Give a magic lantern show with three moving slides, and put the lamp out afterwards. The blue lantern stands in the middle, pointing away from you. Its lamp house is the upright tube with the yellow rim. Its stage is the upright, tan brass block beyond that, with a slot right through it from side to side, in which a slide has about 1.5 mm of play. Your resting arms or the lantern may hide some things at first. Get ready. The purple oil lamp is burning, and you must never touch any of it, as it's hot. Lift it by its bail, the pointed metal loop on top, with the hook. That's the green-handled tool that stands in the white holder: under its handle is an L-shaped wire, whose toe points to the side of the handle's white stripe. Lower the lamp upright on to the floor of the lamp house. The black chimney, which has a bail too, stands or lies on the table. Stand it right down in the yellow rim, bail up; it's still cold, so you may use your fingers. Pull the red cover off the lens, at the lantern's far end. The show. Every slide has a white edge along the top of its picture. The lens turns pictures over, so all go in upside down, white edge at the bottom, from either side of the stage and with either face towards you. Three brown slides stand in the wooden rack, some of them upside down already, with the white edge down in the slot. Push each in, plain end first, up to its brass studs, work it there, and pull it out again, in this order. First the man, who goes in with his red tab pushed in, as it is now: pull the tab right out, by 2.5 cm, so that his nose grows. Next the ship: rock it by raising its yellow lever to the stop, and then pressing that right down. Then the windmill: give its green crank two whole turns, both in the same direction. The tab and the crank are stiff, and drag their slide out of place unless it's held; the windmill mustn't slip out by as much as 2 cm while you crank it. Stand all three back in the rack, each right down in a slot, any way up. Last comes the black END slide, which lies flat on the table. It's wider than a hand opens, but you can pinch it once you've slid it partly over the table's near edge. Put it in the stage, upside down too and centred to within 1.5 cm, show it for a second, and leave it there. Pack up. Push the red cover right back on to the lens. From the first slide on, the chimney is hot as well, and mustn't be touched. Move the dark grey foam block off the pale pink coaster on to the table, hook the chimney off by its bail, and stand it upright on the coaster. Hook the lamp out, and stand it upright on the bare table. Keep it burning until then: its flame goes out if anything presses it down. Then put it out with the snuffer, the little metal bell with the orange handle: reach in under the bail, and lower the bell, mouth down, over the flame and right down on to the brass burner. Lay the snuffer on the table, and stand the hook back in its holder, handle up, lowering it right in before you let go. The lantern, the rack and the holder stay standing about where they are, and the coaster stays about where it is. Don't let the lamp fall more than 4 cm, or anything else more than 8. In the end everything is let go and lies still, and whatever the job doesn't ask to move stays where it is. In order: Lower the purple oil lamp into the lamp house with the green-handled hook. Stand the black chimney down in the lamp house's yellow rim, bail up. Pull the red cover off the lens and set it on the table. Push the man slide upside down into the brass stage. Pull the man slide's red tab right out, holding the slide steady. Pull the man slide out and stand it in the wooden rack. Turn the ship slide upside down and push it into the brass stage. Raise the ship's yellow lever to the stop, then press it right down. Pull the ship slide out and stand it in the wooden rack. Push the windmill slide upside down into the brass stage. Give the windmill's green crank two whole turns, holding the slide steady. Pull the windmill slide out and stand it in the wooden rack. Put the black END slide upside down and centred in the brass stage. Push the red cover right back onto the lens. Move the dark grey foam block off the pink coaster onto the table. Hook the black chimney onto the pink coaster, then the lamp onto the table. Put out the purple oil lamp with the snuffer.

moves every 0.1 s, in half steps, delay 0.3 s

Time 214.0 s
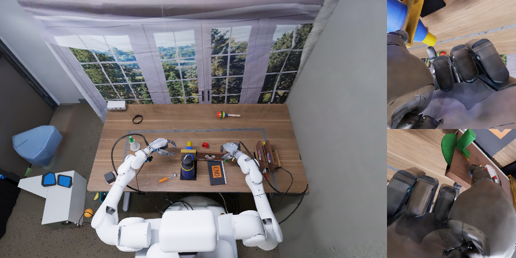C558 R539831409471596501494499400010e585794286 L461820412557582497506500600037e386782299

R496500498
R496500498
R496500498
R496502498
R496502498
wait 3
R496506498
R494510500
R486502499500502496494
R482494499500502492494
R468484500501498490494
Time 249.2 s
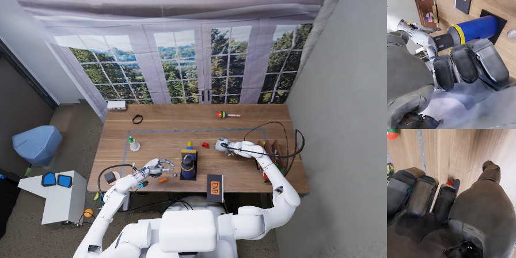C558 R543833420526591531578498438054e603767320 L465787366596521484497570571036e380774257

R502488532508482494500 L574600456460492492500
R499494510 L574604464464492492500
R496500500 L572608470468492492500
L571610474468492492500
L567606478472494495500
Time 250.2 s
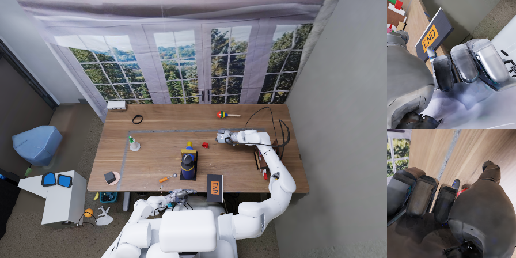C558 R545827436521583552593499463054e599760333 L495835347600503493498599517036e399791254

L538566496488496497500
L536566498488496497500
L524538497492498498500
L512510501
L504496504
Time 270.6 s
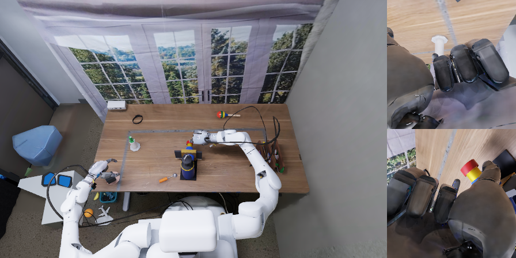C558 R503816426493589546592524469053e588768336 L368825381534592519463495593076e372762258

R629492453470542544496e566474387 L455528486489492511500
R629498453468542542495 L486510493496498504500
R627502449466542542500
R631502449466544542500
R629502447466544540500
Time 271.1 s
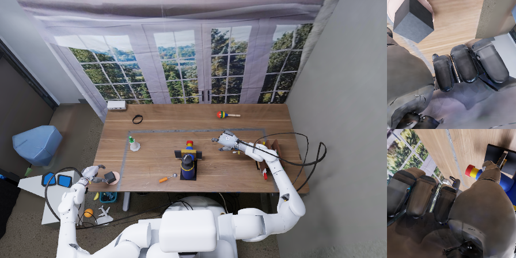C558 R530809416470590532561544434053e607768309 L349835376516598509453499588078e371760258

R627502445466544540500
R611502450470538534500
R595504455474532529500
R576498460479528525500
R568498464483526523500
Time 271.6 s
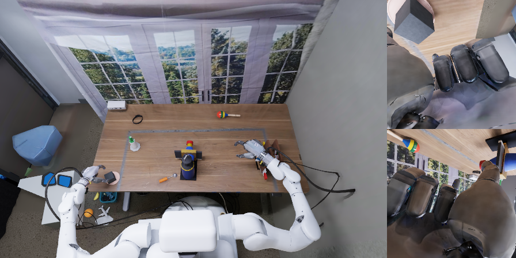C558 R563806403443579522510533406051e614763282 L349836376515598509453500588078e371759258

R537500478489514513500
R513502491496504502500
hold
hold
hold
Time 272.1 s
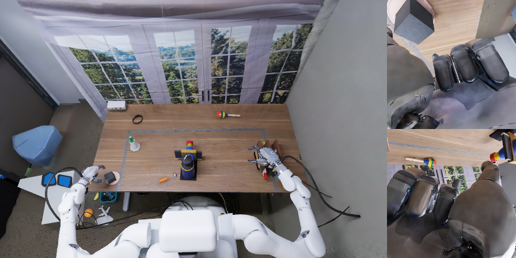C558 R579805395434571523486519403051e613761269 L349836376515598508453500588078e371759258

hold
L504524502
L508546504
L510558503498498498500
L510554505
L508546506
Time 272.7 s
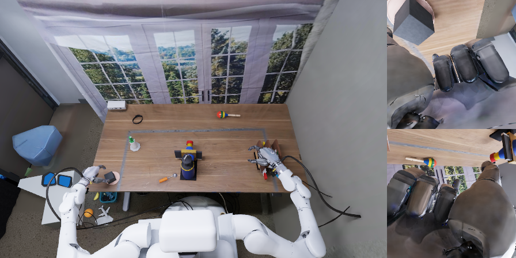C558 R579805395434571523486519403051e613761268 L349838376515599509453499588078e371760258

L508542504
L506524504500500500460
L504508502500500500460
L500500502502498500460
L500498502502500500460
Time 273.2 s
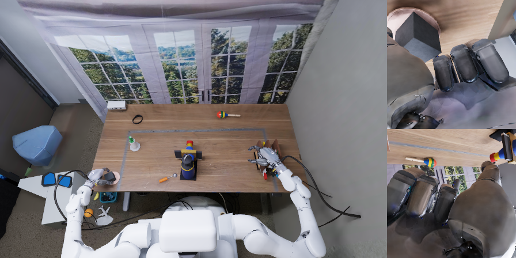C558 R579805395434571523486519403051e613761268 L351850377515599508452500588066e372764262

L500500500500500500460
L500500500500500500460
hold
hold
hold
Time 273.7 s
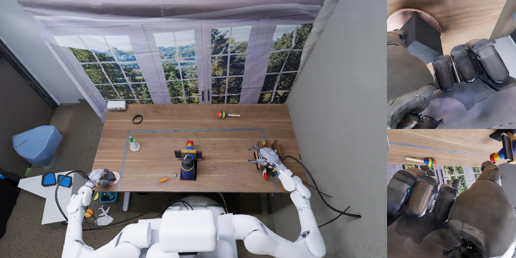C558 R579805395434571523486519403051e613761268 L351851377515599509452500588046e373765262

hold
L514478509
L525456515
L564460535
L594478547
L617496552
L621504554
L604518548
L586530539
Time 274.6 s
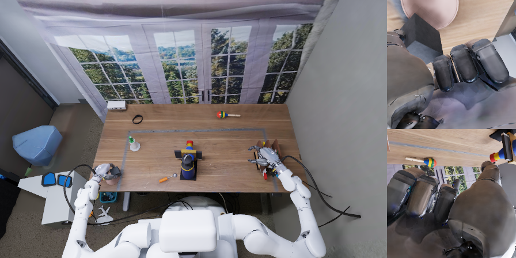C558 R579805395434571523486519403051e613761268 L364844385514599509451499587046e373765261

L547536521
L520532507
L500520502
L500508500
hold
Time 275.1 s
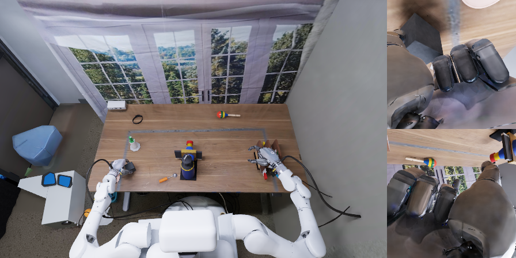C558 R579805395434571523486519403051e613761268 L383849393515599509452499588046e375771266

hold
hold
L500500500500500500535
L500502500500500500535
L500502500500500500528
L500500500500500500505
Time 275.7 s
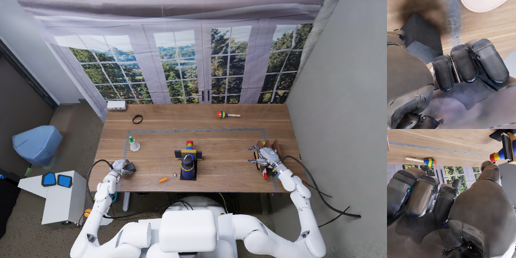C558 R579805395434571523486519403051e613761268 L383851393515599509452499588046e376772267

hold
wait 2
L498470498
L496440498
L489418511
L487412521500504500500
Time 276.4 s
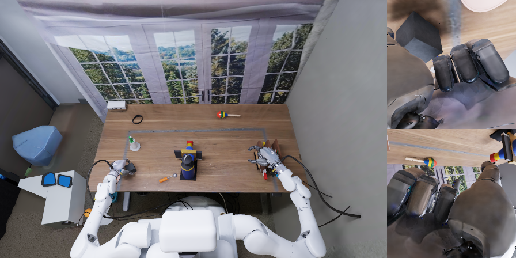C558 R579805395434571523486519403051e613761268 L383851393515599509452500588075e375771267

L479416559500510496488
L471422595500514494488
L464420612504514496484
L468416616508514496489
L484426619508514496490
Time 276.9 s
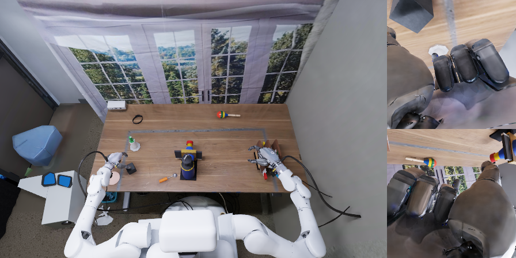C558 R579805395434571523486519403051e613761268 L381833400519598506457502590068e372765272

L497432626506514498495
L524454619504512498500
L540472612504512498500
L533486566502508498500
L515488529
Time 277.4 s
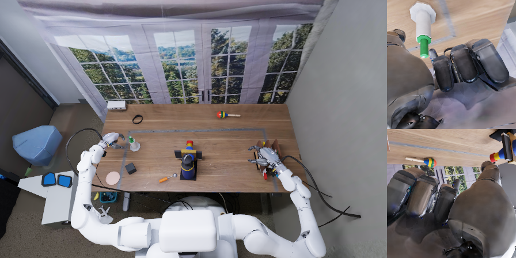C558 R579805395434571523486519403051e613761268 L377818427522597507469500595047e373763299

L498494506
hold
hold
hold
hold
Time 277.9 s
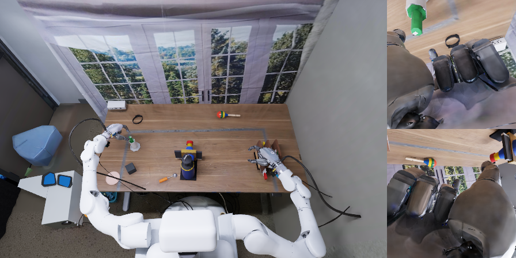C558 R579805395434571523486519403051e613761268 L382815438523597507473499596047e378763314

hold
L506520502
L512540503
L514548503
L512544503
L510540503
L510532503
L506518502500500498460
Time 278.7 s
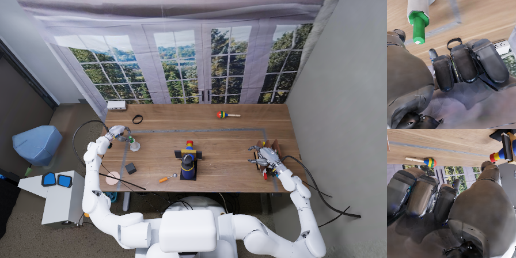C558 R579805395434571523486519403051e613761268 L383822439523597507473499596047e380765315

L502506502500498498460
L498498502500498500485
L500498500500500500490
L498500500500500500490
L498500500500500500490
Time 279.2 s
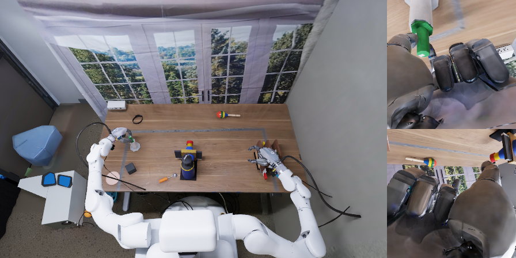C558 R579805395434571523486519403051e613761268 L385828439523597507472500596014e382766316

hold
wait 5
L500470500
L500440500
L498422502
L498424500
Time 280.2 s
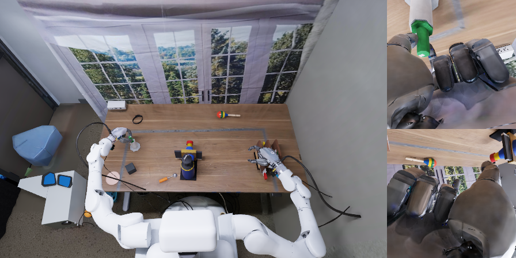C558 R579805395434571523486519403051e613761268 L385827439523597506473500596014e381766316

L500426498
L500424498
L537428482500516502490
L572430468498530504490
L594432461498540506490
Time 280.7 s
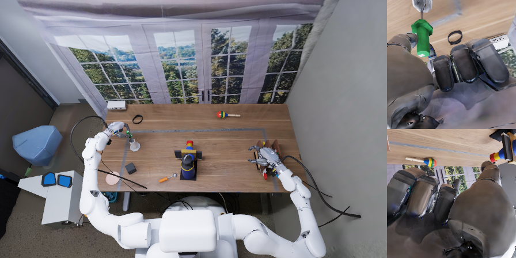C558 R579805395434571523486519403051e613761268 L385809439523597506473500596014e378762314

L598432459498542508490
L602436457498544506490
L604436457498544506490
L604436457496544504490
L604434457496546502490
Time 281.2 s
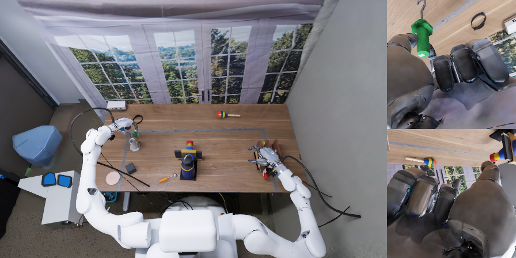C558 R579805395434571523486519403051e613761268 L405793429520598496502503600014e376757315

L604434457498544502490
L604436457498542500490e518468545
L607440452498542498490e516466539
L603446449498540500490
L607452450500536498490
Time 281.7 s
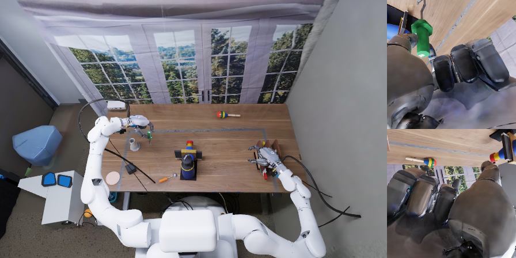C558 R579805395434571523486519403051e613761268 L431778417515598485540508592014e380753325

L609452448500532494490
L609458444502528492490e505476516
L611460442504524492490e497472510
L595482443504518494490
L591494445504514494490
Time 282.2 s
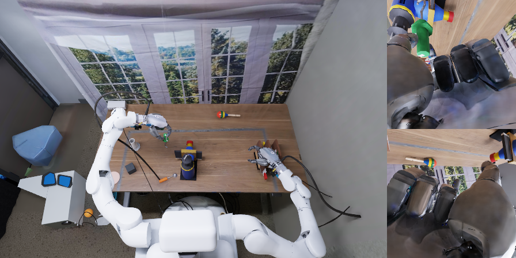C558 R579805395434571523486519403051e613761268 L458765404513597480566506575014e385749334

L558520459502508496490
L532540472
L509534486e491504487
L502514492e492494494
hold
